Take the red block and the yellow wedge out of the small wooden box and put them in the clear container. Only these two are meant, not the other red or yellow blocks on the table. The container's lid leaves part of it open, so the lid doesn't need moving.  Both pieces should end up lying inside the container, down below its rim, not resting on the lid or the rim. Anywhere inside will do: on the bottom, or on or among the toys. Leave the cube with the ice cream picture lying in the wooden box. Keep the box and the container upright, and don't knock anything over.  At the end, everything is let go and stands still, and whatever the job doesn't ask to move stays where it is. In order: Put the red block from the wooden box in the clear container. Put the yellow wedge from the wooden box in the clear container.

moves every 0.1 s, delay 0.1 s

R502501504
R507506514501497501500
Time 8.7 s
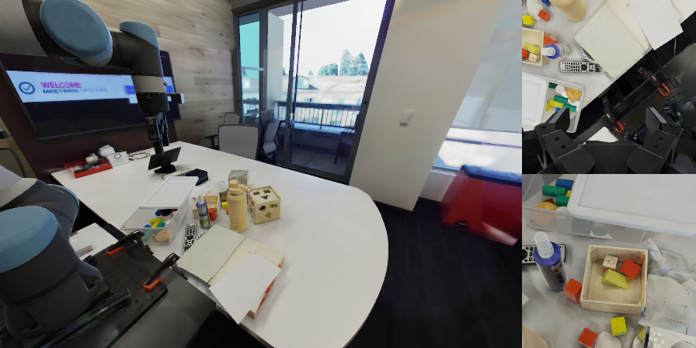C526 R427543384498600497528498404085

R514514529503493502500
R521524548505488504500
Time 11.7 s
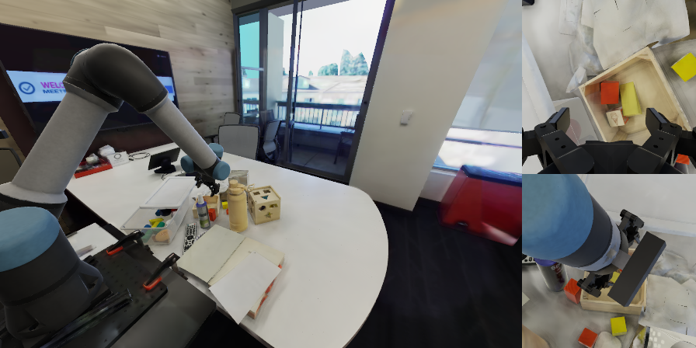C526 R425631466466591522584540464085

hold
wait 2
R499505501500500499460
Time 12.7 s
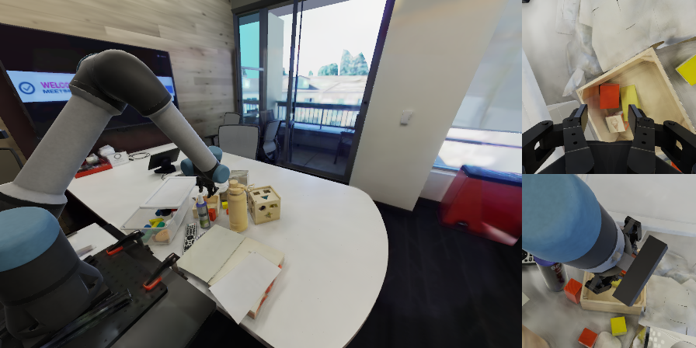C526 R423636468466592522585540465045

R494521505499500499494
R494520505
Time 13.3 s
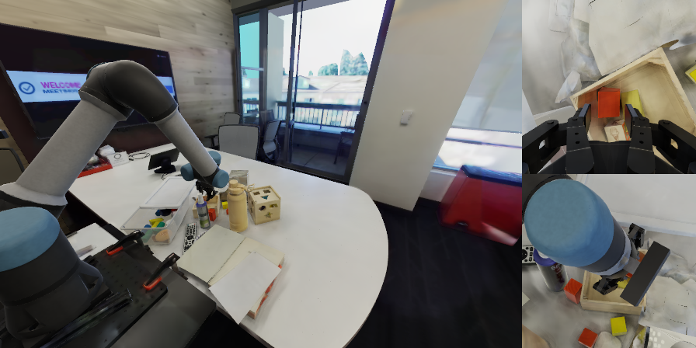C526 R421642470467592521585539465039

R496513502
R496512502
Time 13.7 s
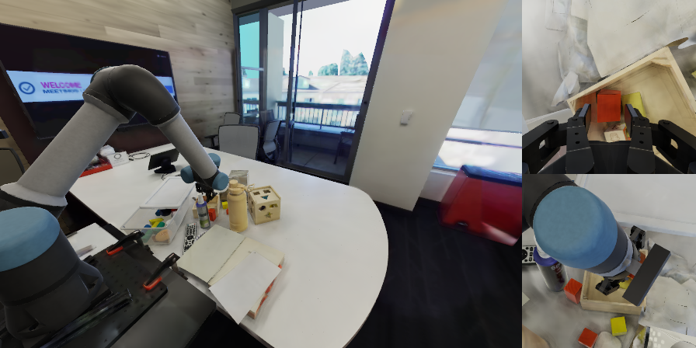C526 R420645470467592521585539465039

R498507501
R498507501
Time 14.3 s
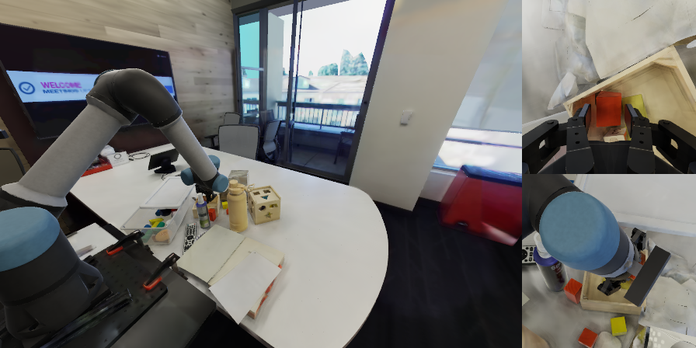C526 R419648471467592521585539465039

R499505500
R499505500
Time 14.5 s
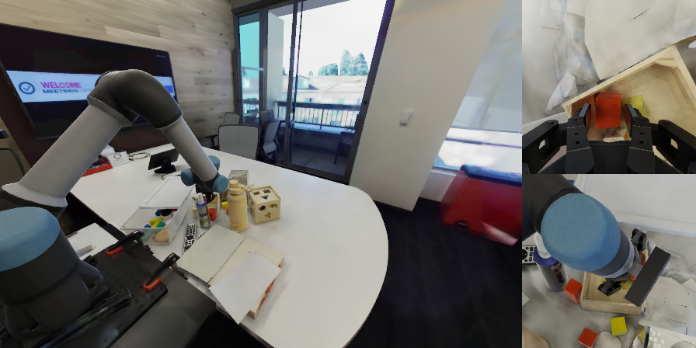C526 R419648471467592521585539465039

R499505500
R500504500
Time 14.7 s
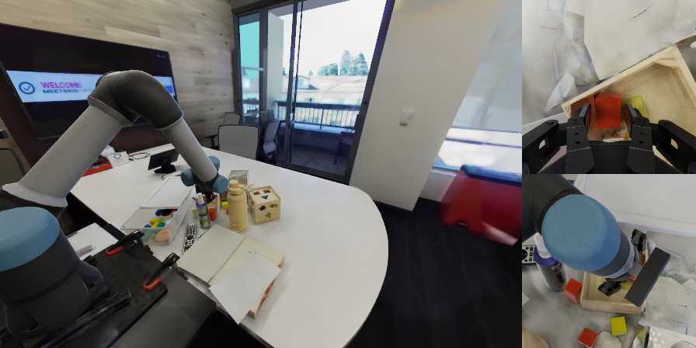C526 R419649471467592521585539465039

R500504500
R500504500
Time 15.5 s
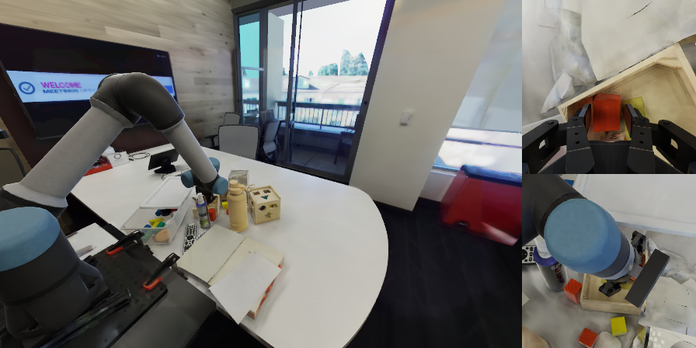C526 R419651471467592521585539465039

R500503500
hold
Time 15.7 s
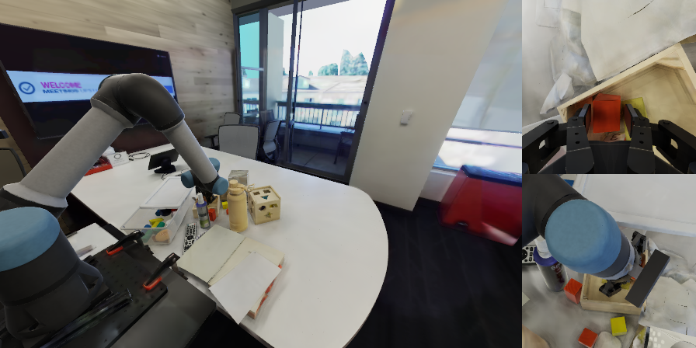C526 R419651471467592521585539465039

hold
hold
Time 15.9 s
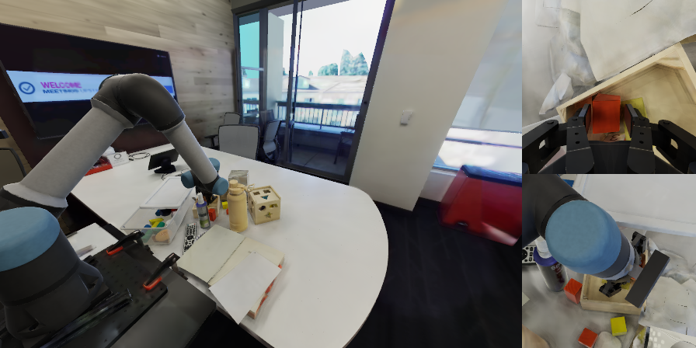C526 R419651471467592521585539465039

hold
R500500500500500500461
R500500500500500500461
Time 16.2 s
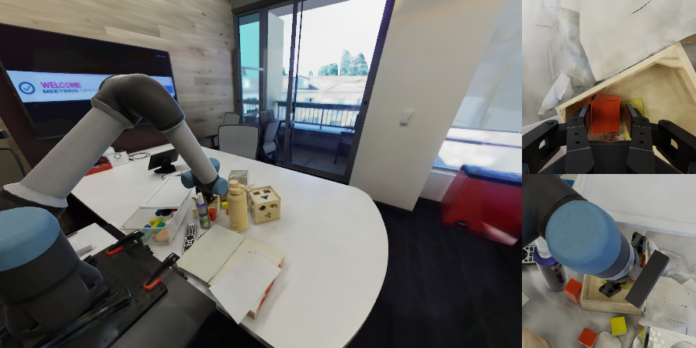C526 R419651471467592521585539464039

R500500500500500500461
hold
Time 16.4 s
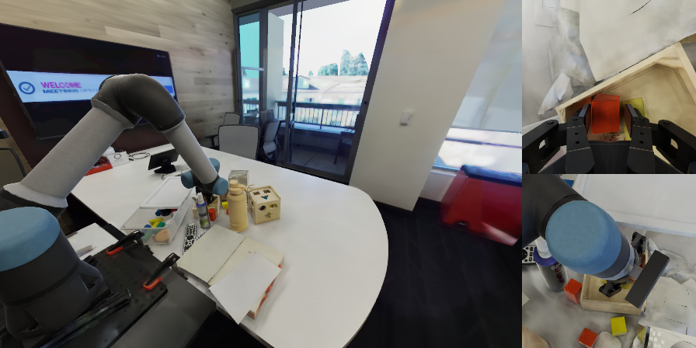C526 R419651471467592521585539464035

R500500500500500500468
R500499500500500500471
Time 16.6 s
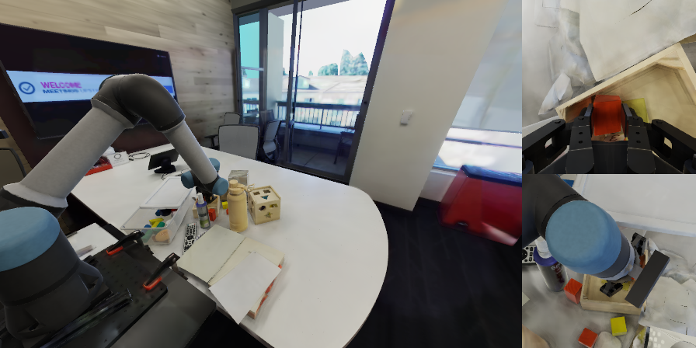C526 R419651471467592521585539464029

R500499500500500500471
R500499500500500500471
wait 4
R502488499
R504478497
R510459493
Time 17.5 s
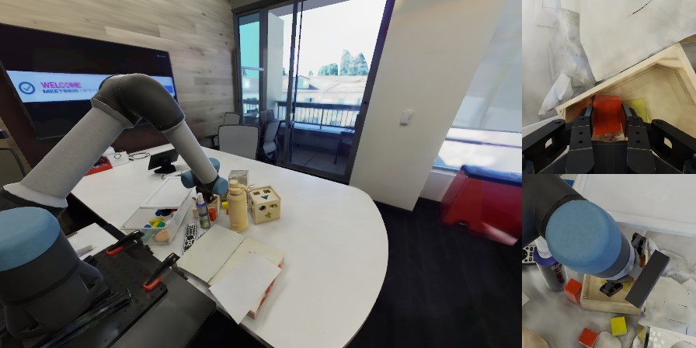C526 R419650471467592521585539464029

R516444489
R518430488
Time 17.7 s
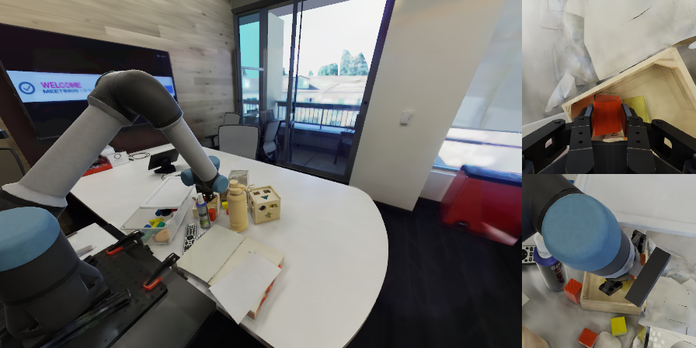C526 R420645471467592521585539464029

R519419487
R516413489
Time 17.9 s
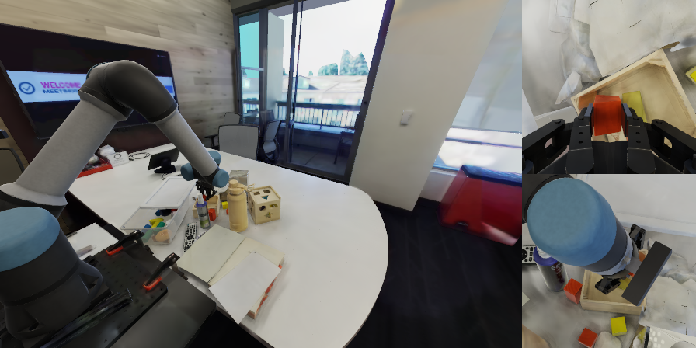C526 R422639470467592521585539464029

R513410490
R509430493
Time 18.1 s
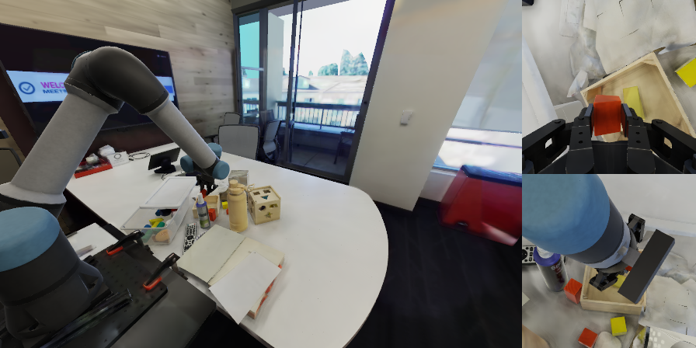C526 R424629469467592521585539464029

R505452495
R503471497
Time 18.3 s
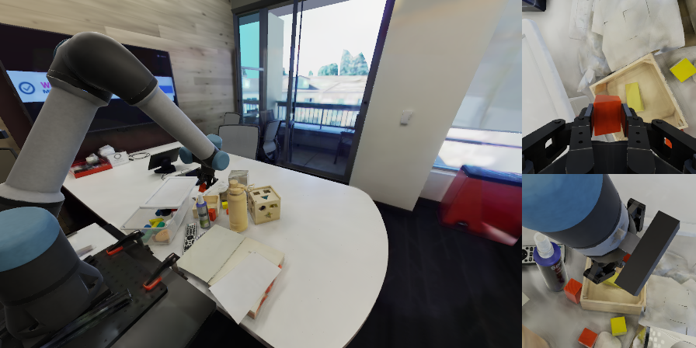C526 R425620468467592521585539464029

R502485498
R502492499
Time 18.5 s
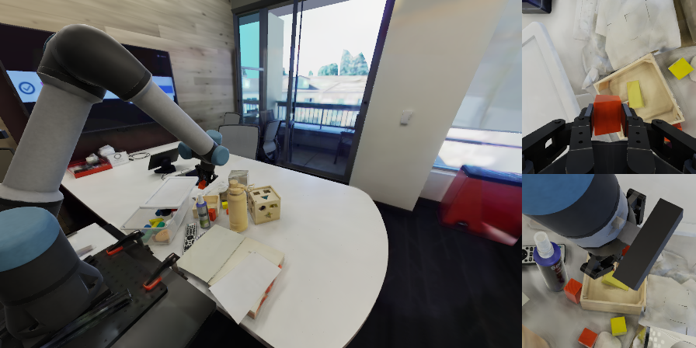C526 R425615467467592521585539464029

R502495500
R502497500
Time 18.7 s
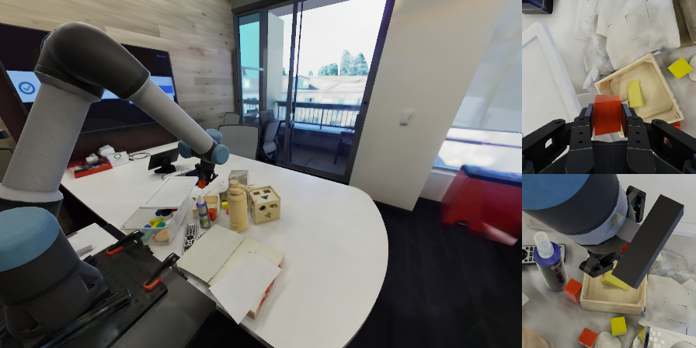C526 R425615467467592521585539464029

hold
hold
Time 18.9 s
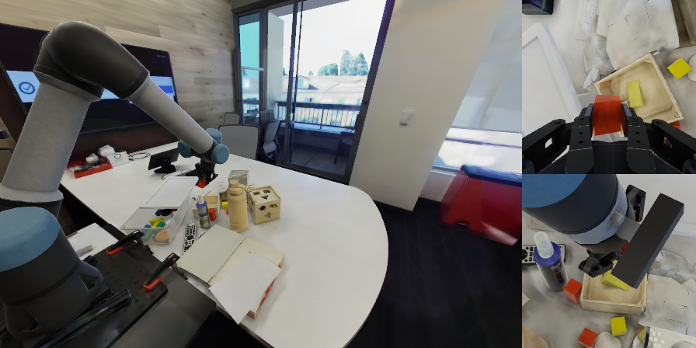C526 R425614467467592521585539464029

hold
hold
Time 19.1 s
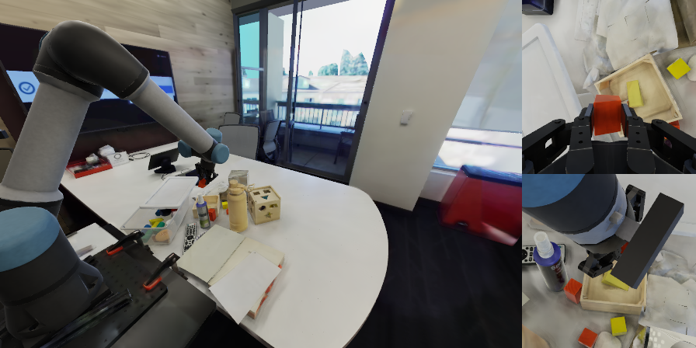C526 R426614467467592521585539464029

hold
R492501496500499500490
R473500482500495500490
R445499461500490500490
R414498435500484500490
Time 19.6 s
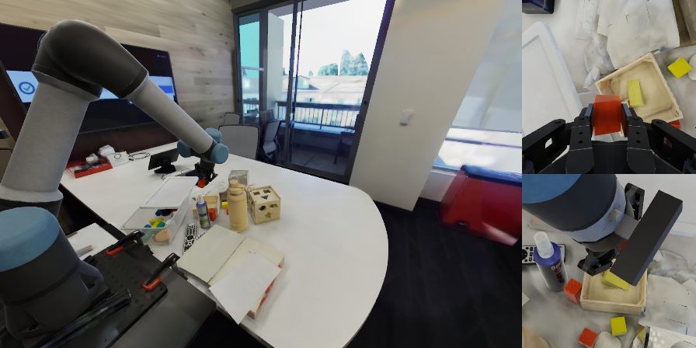C526 R424614466467592521586539465029

R389499410500479500490
R407499422500482500490
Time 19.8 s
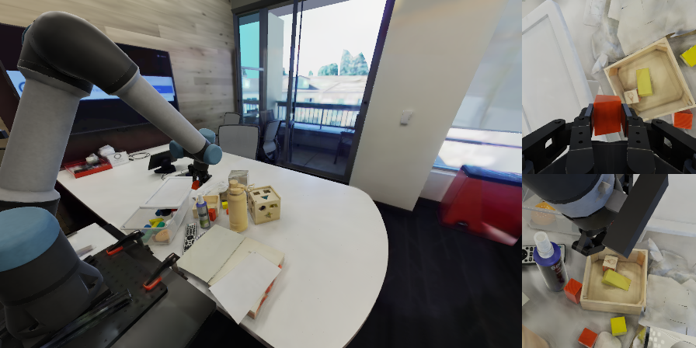C526 R412613457465592518588539472029

R398502406500480500490
R426502429500485500490
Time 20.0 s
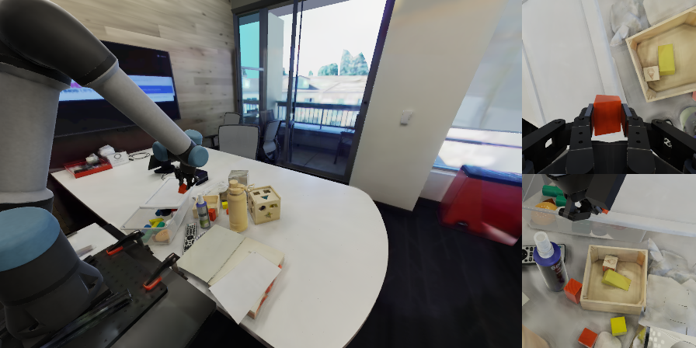C526 R399613447464592515590539480029

R418504414500483500490
R416506405500482500490
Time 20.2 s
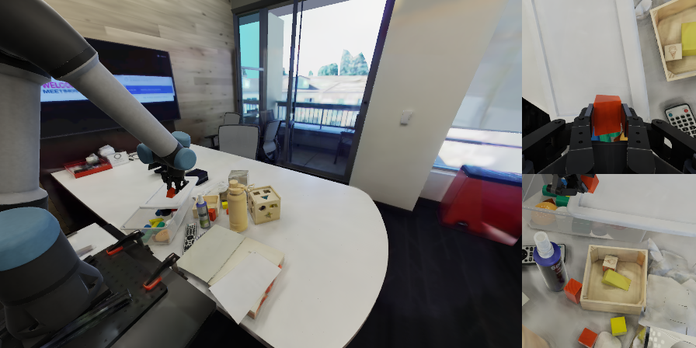C526 R392613440463592514591539484029

R433506422500485500490
R436507422500486501490
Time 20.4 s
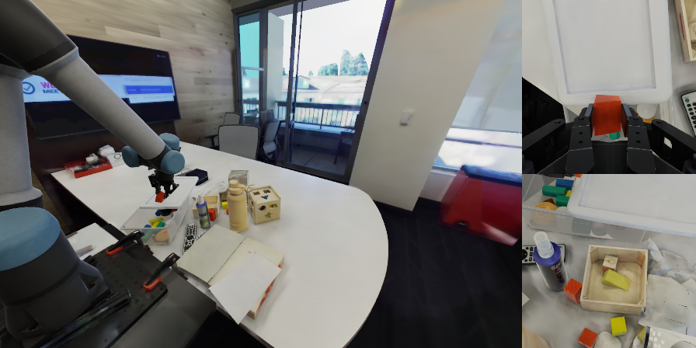C526 R380614427462592510592539493029

R451506437499489501490
R465505455499492500490
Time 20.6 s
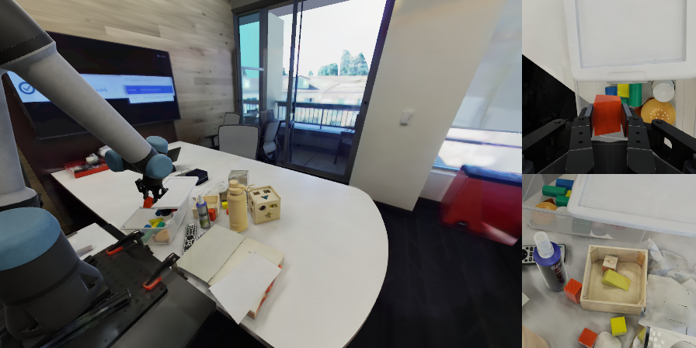C526 R375614421462592509592539496029

R478504470499495500490
R487503483500497500490
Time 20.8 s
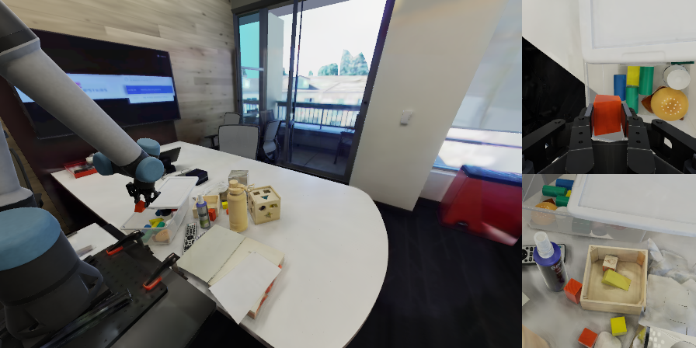C526 R369615414461592507592539500029

R493502490
R496501494
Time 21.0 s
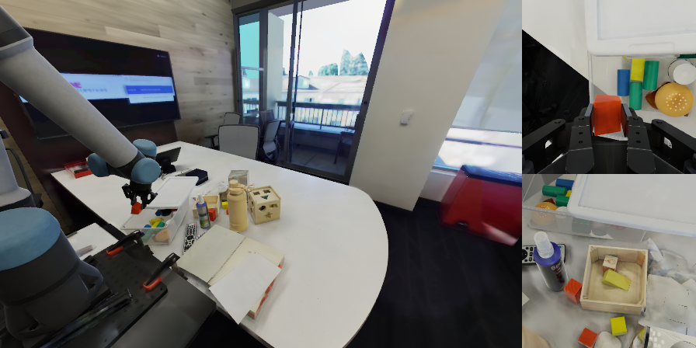C526 R368615413461592507592539501029

R497501496
R498501498
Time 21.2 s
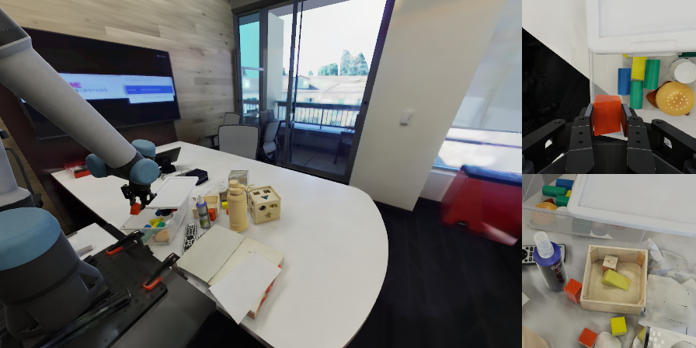C526 R368615412461592507592539501029

R498501499
hold
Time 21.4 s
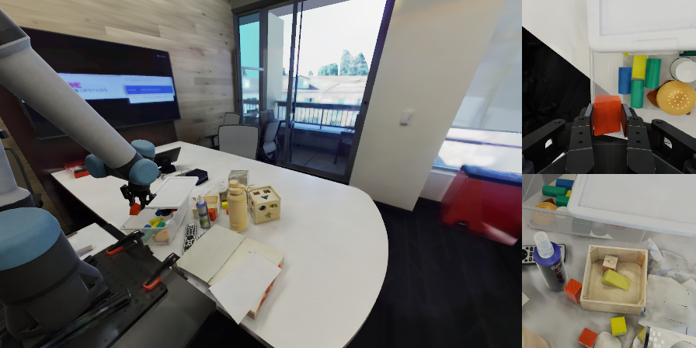C526 R367615411461592507592539502029

hold
hold
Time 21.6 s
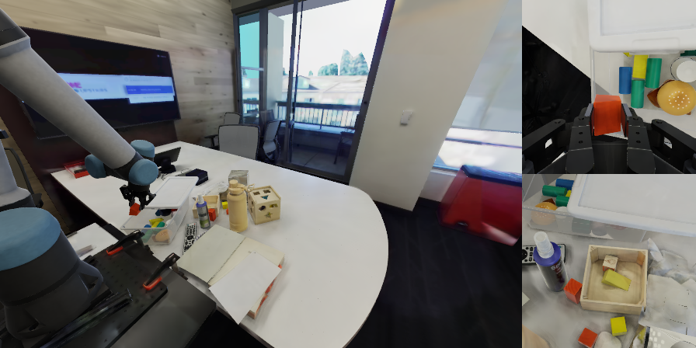C526 R367615411461592507592539502029

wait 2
R502506501
R503522503499499500490
R505542504
R506563503500497500490
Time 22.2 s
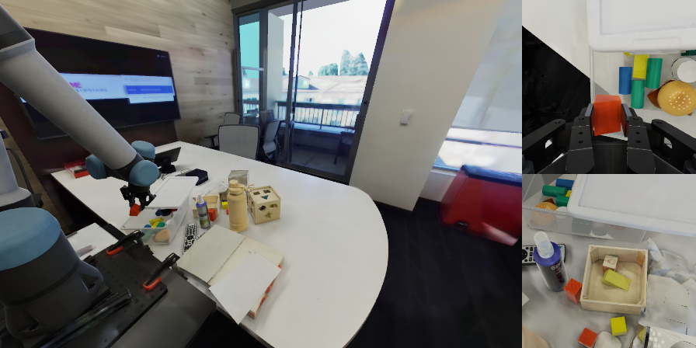C526 R367618412461592506592539502029

R505576500500496500490
R504578495500496500490
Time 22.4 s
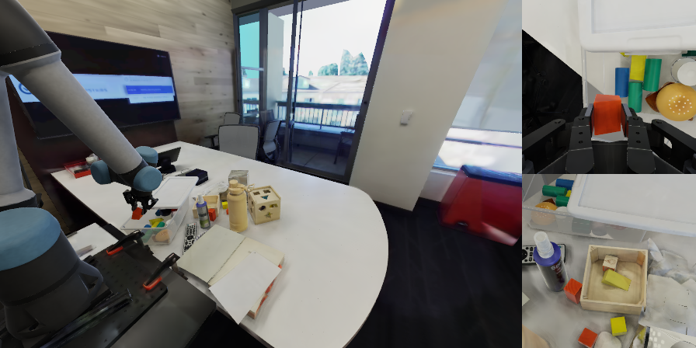C526 R368626412461592506592539503029

R502566493500497500490
R501546493
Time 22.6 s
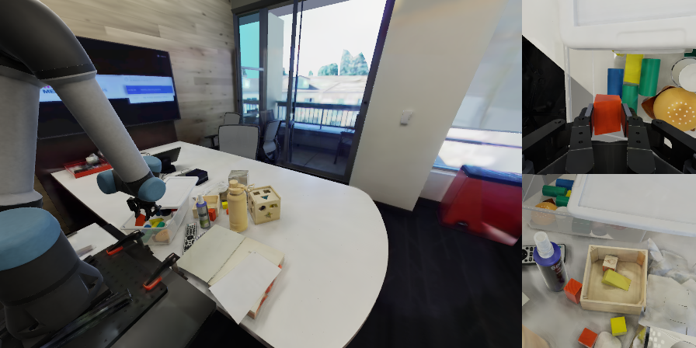C526 R368635412460592505592539504029

R500528495
R500515497
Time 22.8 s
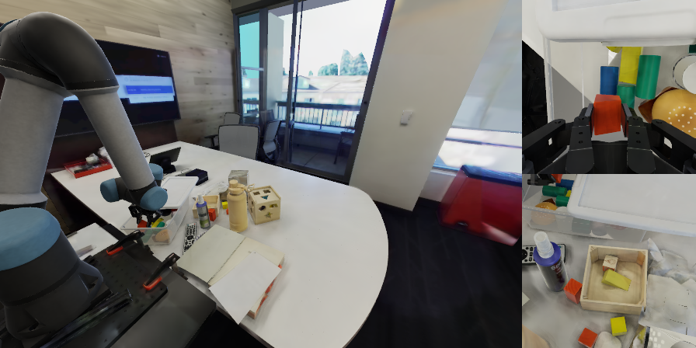C526 R368640411460592505592539505029

R501508498
R501504498
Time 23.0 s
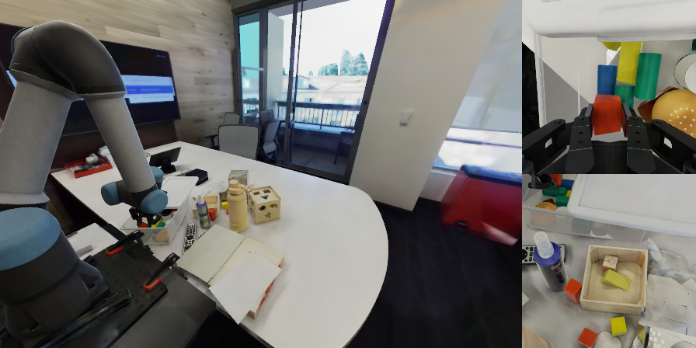C526 R368642411460592505592539505029

R501502499
hold
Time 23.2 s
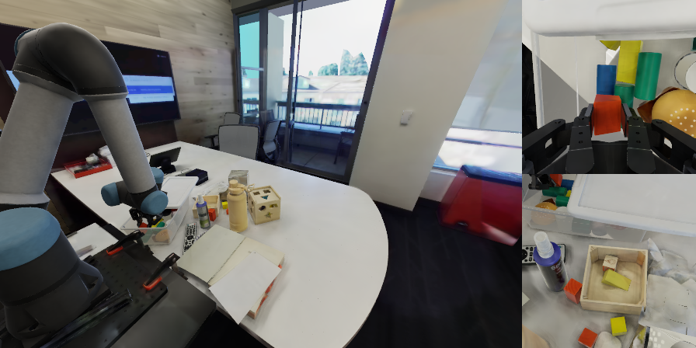C526 R368643411460592505592539505029

hold
R501500500500500500514
